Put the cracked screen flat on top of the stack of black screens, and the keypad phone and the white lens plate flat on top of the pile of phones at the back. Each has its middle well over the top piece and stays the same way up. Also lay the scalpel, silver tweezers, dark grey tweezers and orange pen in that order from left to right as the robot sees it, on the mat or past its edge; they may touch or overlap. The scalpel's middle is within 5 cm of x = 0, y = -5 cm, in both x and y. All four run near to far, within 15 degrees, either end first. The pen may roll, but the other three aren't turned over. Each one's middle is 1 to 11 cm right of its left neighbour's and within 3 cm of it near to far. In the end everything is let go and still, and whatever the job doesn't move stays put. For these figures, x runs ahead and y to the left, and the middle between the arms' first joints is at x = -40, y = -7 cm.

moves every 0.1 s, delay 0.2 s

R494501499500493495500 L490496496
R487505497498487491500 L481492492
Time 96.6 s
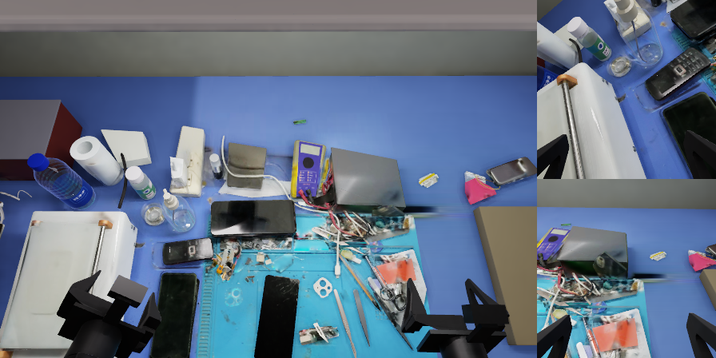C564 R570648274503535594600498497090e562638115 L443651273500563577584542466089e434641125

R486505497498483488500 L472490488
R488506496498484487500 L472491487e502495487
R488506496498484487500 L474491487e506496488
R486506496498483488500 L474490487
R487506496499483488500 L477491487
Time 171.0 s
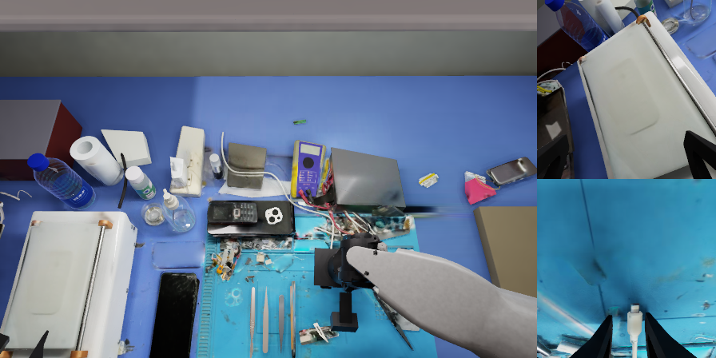C564 R534684284498599510400497507025e623602219 L409639259500564577584542465089e441639119

R507501502
R505500501
R502500500
hold
hold
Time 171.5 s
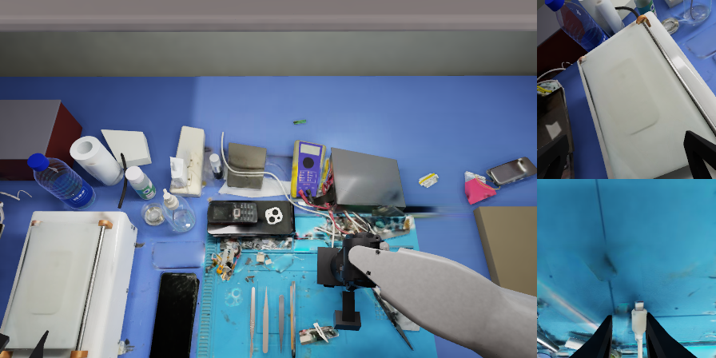C564 R536684284500599511400499507026e623602219 L409639259500564577584542465089e441639119

hold
R498496500499500500507
R497492500499500500507
R493486500
R490481499
R492468499
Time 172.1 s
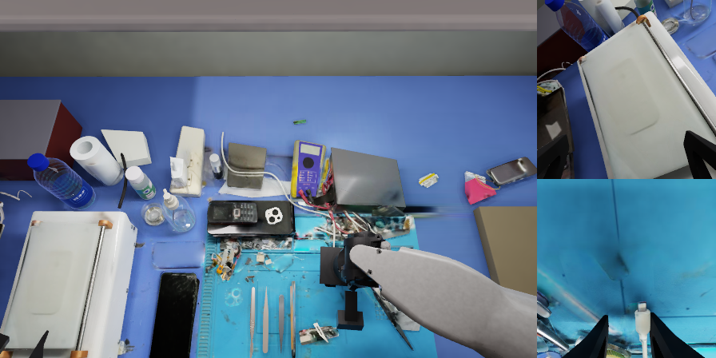C564 R539684284503599510400502508032e624601219 L409639259500564577584542465089e441639119

R494457498501499503500
R509454493501499503500
R522458487
R530466482
R530470482
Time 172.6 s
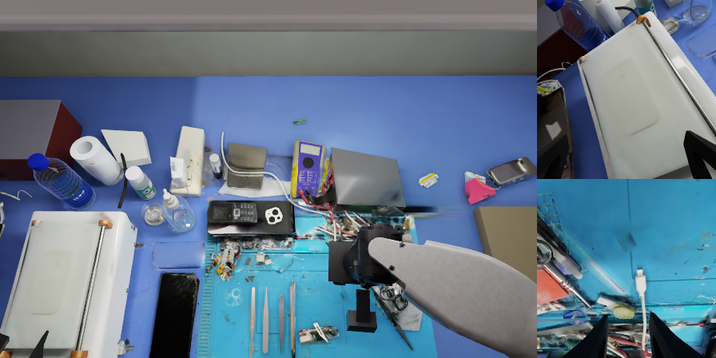C564 R541668282502599511400501508032e629596218 L409639259500564577584542465089e441639119

R513481488
R499491495e504500494
R489495499500499503500e497505500
R487498498500499503500
R490501495
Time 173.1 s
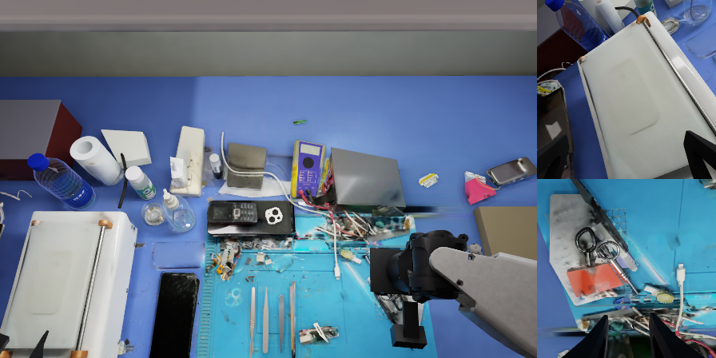C564 R553659278503599511400502509032e640588211 L409639259500564577584542465089e441639119

R490499496499498502500
R492497499
R495498500
R498498501
R499499500
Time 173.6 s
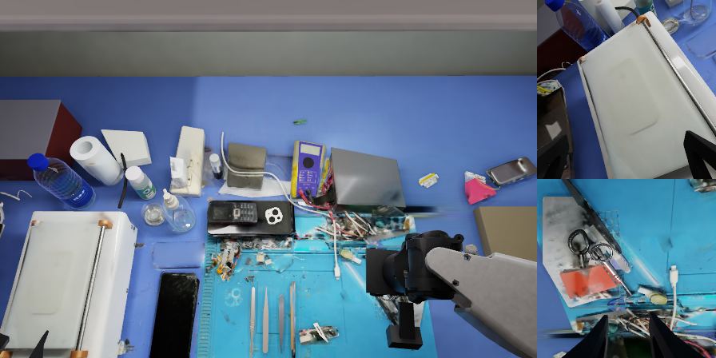C564 R552659277502599511400501508032e639589211 L409639259500564577584542465089e441639119

hold
hold
hold
hold
hold
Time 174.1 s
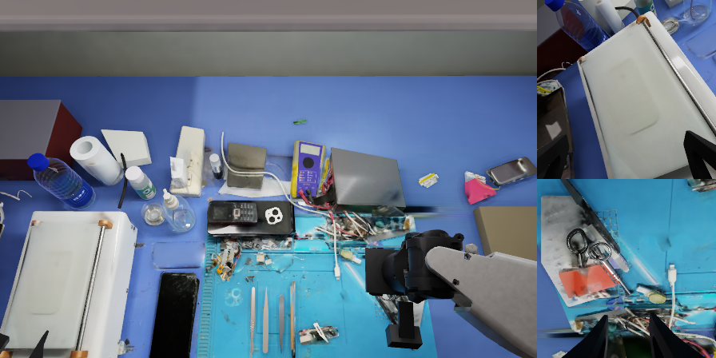C564 R551659277502599511400501508032e639589211 L409639259500564577584542465089e441639119

hold
hold
hold
hold
hold
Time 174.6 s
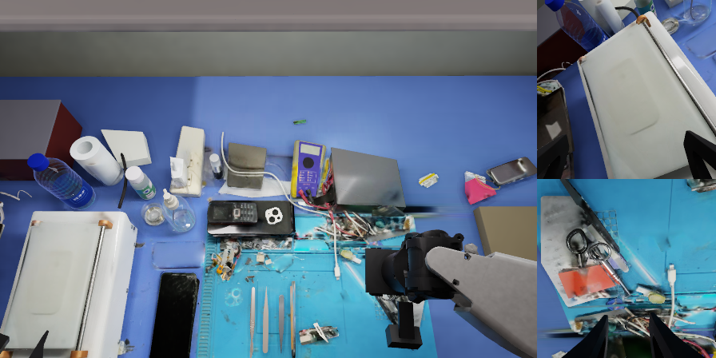C564 R551659277502599511400501508032e639589211 L409639259500564577584542465089e441639119

hold
hold
hold
hold
hold
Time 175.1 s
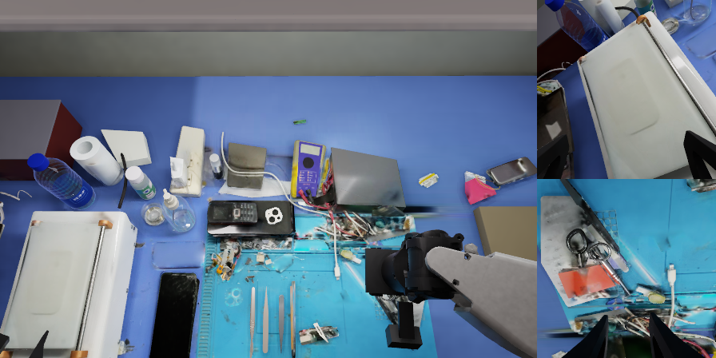C564 R551659277502599511400501508032e639589211 L409639259500564577584542465089e441639119

done
